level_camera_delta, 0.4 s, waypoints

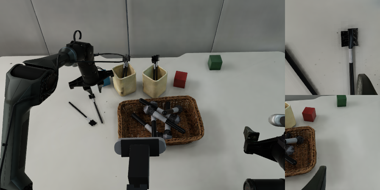R 310 546 356, 2 51 86, 100 5 -5, 101. L -184 764 697, 5 99 13, 95 -9 31, 26. Camera 834, 0 75 66, 100 0 0

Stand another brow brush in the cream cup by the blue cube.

R500500500 L489508495485492504499
